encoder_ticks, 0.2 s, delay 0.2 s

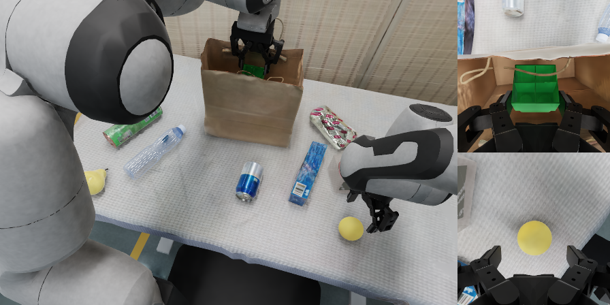R joints 6 -3 -5 -156 -1 141 15, 345 -245 98, -21 -1 -98, -84 -52 18, 85. L joints -3 18 -10 -100 2 116 122, 617 114 264, -3 0 -100, 2 100 0, 56. Camera -15 6 811, 52 15 -84, 28 -96 1
2114,2012,1991,269,2039,3654,2222,85,2009,2251,1939,908,2076,3366,3437,56

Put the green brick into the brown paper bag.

2114,2012,1991,269,2039,3654,2222,85,2007,2278,1939,845,2086,3457,3427,17
